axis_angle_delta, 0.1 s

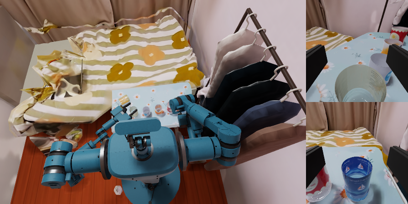R 387 -317 140, 99 0 -14, 0 -100 0, 72. L 439 81 133, 60 -79 -11, -79 -61 1, 72. Camera -165 -43 1324, 47 -3 -88, -10 -99 -2

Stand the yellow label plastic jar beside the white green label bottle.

right position: 0.0 0.0 0.0
left position: 3.4 -0.1 1.7; rotation: 0.88 0.46 0.14 7.6; gripper: 7.2
